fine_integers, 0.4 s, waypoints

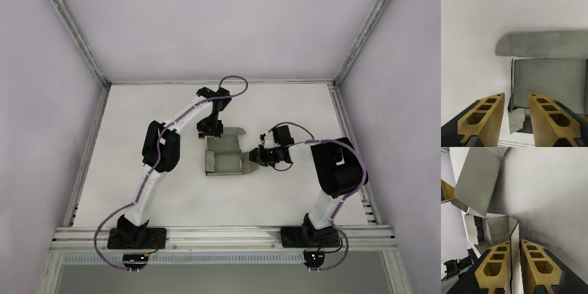R 309 -117 24, 21 67 -71, 0 -73 -69, 9. L 392 57 66, 1 8 -100, 1 -100 -8, 35. Camera -157 11 955, 49 0 -87, -1 -100 0
30920,-11674,2381,-23724,1030,-2457,947,39209,5678,6643,-30573,-186,-149,3533

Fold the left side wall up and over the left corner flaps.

30400,-11413,2304,-23611,1060,-2247,790,36949,5527,8424,-31533,-326,-1116,3630
